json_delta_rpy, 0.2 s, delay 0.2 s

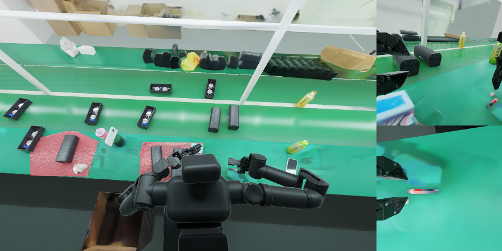R 201 -351 57, -1 1 -100, 99 -15 -1, 34. L 335 -46 168, 54 -76 -36, -34 19 -92, 33. Camera -43 37 1244, 46 0 -89, 0 -100 0

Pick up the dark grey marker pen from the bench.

{"right": {"position": {"x": -0.6, "y": 1.2, "z": -2.4}, "grip": 0.30}}
